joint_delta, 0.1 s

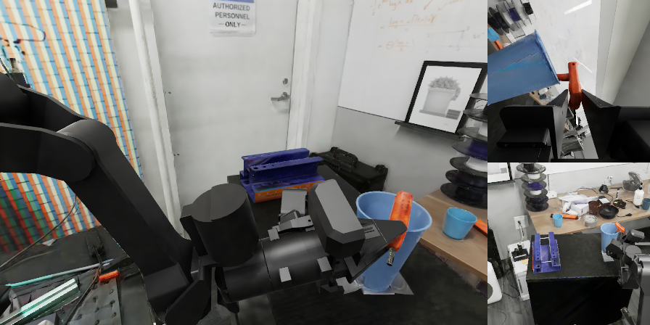R joints -22 116 47 83 1 -69, 473 -198 147, 89 -38 23, -34 -24 91, 18. Camera 227 -304 337, 43 80 -43, 88 -48 -1

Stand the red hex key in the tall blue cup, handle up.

R500499500497500500482
